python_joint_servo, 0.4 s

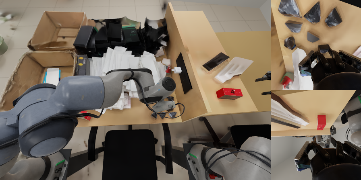R joints -134 74 103 -124 -9 85 -89, 316 -624 349, 5 87 -50, -100 7 3, 66. L joints -44 53 -23 -79 32 128 -93, 371 -180 22, 10 4 -99, -25 97 1, 41. Camera 124 -26 793, 40 -4 -92, -4 -100 3
right.servo_j([-2.347, 1.293, 1.796, -2.164, -0.157, 1.481, -1.562])
right.gripper.move(0.066)
left.servo_j([-0.772, 0.931, -0.394, -1.382, 0.550, 2.226, -1.616])
left.gripper.move(0.041)

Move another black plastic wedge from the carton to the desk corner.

left.servo_j([-0.802, 0.944, -0.368, -1.360, 0.527, 2.235, -1.633])
left.gripper.move(0.058)
